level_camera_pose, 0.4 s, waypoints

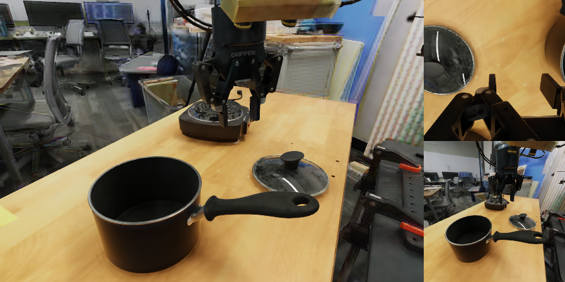R 47 148 377, 6 100 -2, -92 5 -39, 55. Camera 331, 1 45 89, 100 -1 0
R512537344506600498408505461055

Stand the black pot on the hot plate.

R495546334500600500405500469051
